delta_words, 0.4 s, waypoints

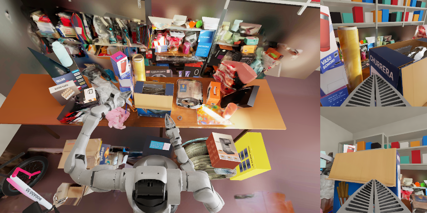R 69 1142 623, -32 -20 93, 95 0 33, 0. L -217 1072 791, 54 34 77, 82 0 -57, 0. Camera 1400, 1 85 53, 100 -2 0

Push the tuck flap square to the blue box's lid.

R right 1 down 44 away 38 tipaway 3 tipleft 1 L right 3 down 17 tipaway 0
